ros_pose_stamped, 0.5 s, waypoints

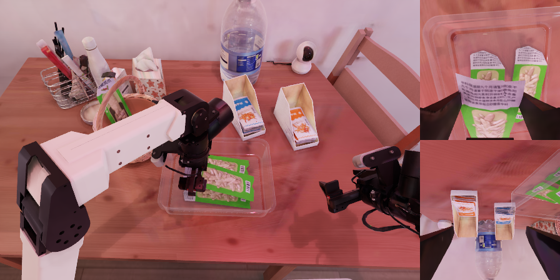R 253 -295 168, 67 22 -71, -30 95 1, 88. L 310 21 108, 7 0 -100, 99 -14 7, 66. Camera -20 0 696, 59 -2 -80, -3 -100 0
right_pose: {position: {x: 0.2532, y: -0.2945, z: 0.1683}, orientation: {x: -0.139, y: 0.914, z: 0.061, w: 0.377}}
right_gripper: {position: 0.0875}
left_pose: {position: {x: 0.3102, y: 0.0212, z: 0.1080}, orientation: {x: 0.754, y: 0.656, z: 0.028, w: 0.021}}
left_gripper: {position: 0.0664}

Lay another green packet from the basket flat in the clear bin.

right_pose: {position: {x: 0.2533, y: -0.2945, z: 0.1685}, orientation: {x: -0.138, y: 0.914, z: 0.061, w: 0.376}}
right_gripper: {position: 0.0874}
left_pose: {position: {x: 0.3038, y: 0.0145, z: 0.0658}, orientation: {x: 0.724, y: 0.690, z: 0.000, w: -0.003}}
left_gripper: {position: 0.0611}
